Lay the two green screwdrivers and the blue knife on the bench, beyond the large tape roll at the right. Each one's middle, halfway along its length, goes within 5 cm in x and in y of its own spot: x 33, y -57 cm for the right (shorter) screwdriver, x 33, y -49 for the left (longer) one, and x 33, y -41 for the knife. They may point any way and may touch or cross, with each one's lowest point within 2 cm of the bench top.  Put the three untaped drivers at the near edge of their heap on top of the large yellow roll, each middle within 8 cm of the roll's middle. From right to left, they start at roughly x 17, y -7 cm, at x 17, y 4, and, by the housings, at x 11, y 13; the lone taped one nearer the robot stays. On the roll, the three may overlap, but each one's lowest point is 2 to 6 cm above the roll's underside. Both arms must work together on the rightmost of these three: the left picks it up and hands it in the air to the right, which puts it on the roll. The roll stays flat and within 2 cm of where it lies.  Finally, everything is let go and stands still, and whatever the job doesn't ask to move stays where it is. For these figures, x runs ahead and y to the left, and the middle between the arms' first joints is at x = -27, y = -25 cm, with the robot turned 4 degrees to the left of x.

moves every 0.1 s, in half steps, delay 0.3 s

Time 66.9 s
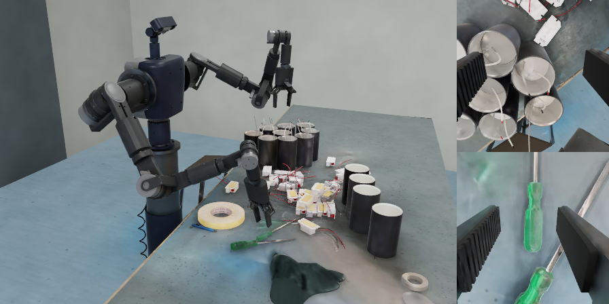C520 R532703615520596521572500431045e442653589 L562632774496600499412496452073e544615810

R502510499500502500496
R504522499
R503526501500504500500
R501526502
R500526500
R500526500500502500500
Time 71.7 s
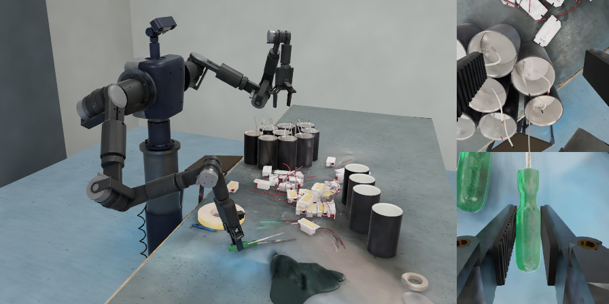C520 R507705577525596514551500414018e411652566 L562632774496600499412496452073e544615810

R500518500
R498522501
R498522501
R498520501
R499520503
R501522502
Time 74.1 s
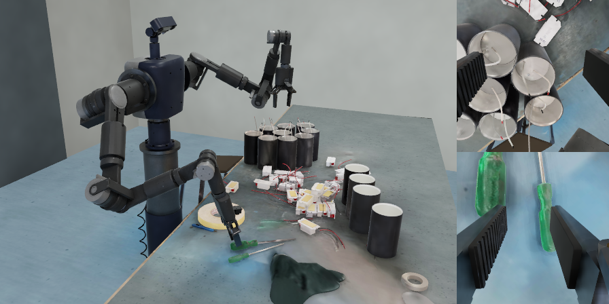C520 R504699584527596509533500406035e409650564 L562632774496600499412496452073e544615810

R463446522492530503500
R461440521494536502500e527208411
R465442515494534500500e534250454
R473446508494530500500e537292484
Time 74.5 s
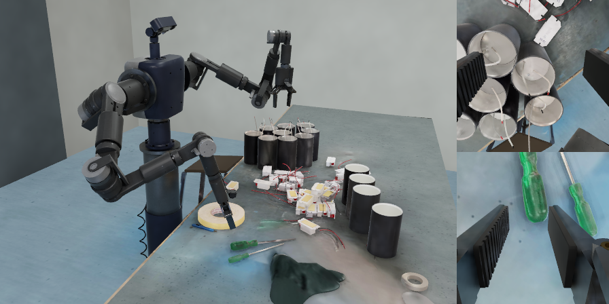C520 R500691596529596505512502401031e410626551 L562632774496600499412496452073e544615810

R487464494493516498500e520380497
R503480490493500498500
R502496499
hold
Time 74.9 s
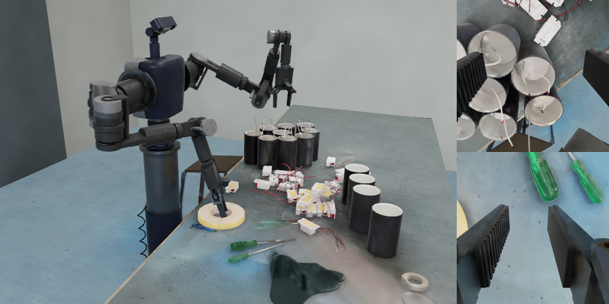C520 R496682600530596498493500400031e415592543 L562632774496600499412496452073e544615810

hold
hold
R495512508504504505500e510506503
R479544537510518522500e545522518
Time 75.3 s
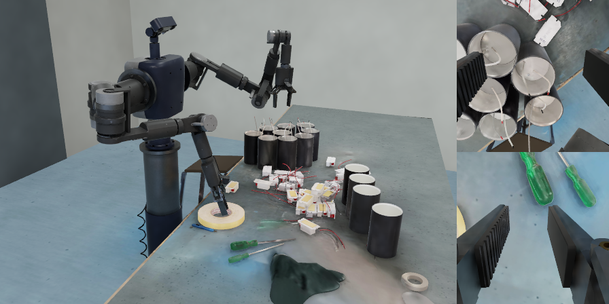C520 R496682600529596498494499400031e418589544 L562632774496600499412496452073e544615810

R460576572516534539500e588542538
R448590604516540550500e610560556
R438584616513540553500e609568567
R439566614511534547500e590564567
R459538574505518530500e555544546
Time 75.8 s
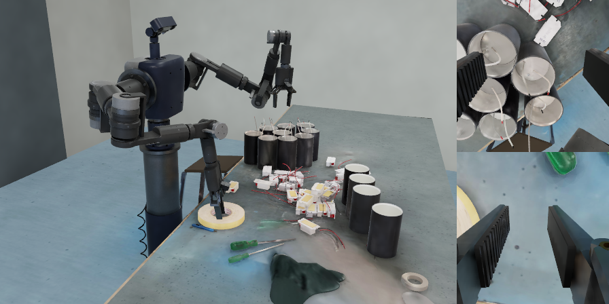C520 R488695612505600503469504405031e429595550 L562632774496600499412496452073e544615810

R484514533502504510500e525520521
R497504510
hold
hold
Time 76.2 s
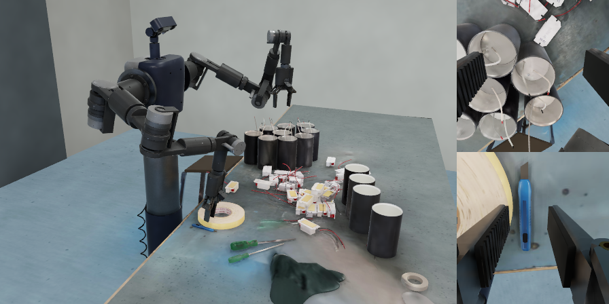C520 R479704628482598509454499411031e443604559 L562632774496600499412496452073e544615810

hold
R493504505
R484508508
R478510510
R479510508
